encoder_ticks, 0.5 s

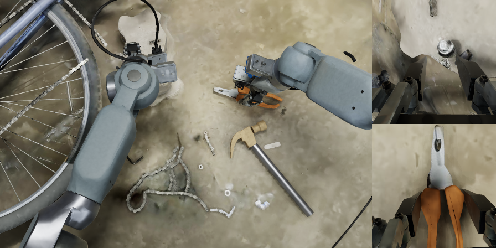R joints -9 64 -68 51 35 -19 -33, 504 -114 23, 8 32 -94, 96 -27 -1, 50. L joints 44 -75 1 -75 68 30 49, 602 173 127, 59 10 -81, -80 -6 -59, 35. Camera 130 62 1264, 23 -1 -97, -6 -100 0
1945,2780,1269,2626,2441,1832,1672,50,2544,1197,2056,1200,2821,2394,2602,35

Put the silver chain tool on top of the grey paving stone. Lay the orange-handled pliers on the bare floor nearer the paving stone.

1937,2800,1267,2590,2436,1854,1669,64,2550,1190,2044,1198,2829,2389,2606,35
